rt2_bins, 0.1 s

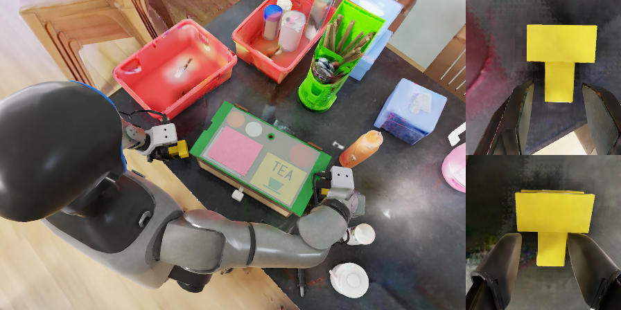R 244 -356 13, 22 11 -97, 30 -95 -4, 36. L 193 94 16, 30 -40 -87, -80 -60 0, 38. Camera -4 -202 809, 31 15 -94, 43 -90 -1

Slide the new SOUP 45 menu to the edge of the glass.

0 128 128 128 128 128 128 136 128 128 128 128 128 128 138
